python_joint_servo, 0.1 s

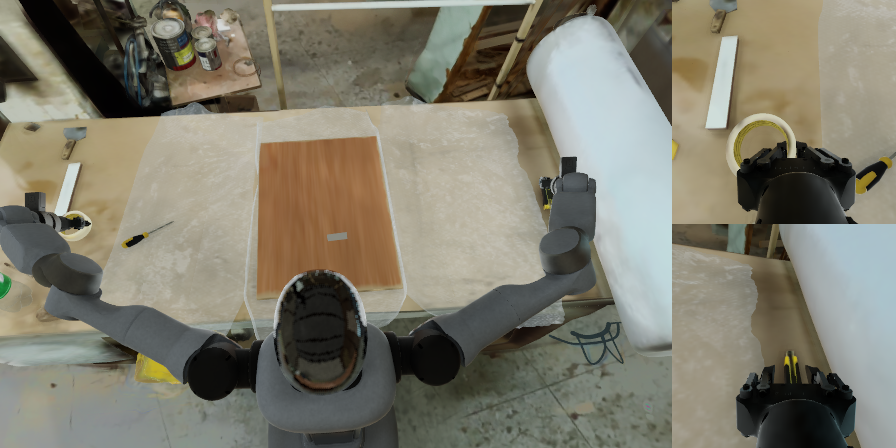R joints -130 -30 49 44 107 -22 -15, 603 -815 108, 61 -34 -72, -22 -94 26, 46. L joints 136 28 -38 -26 -104 27 55, 542 782 85, 50 0 -87, 0 -100 0, 14. Camera -144 -11 1209, 49 -3 -87, -6 -100 0
right.servo_j([-2.271, -0.517, 0.852, 0.773, 1.865, -0.376, -0.263])
right.gripper.move(0.046)
left.servo_j([2.367, 0.483, -0.668, -0.461, -1.812, 0.464, 0.959])
left.gripper.move(0.014)

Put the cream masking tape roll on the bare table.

right.gripper.move(0.045)
left.servo_j([2.378, 0.484, -0.672, -0.454, -1.815, 0.456, 0.966])
left.gripper.move(0.000)
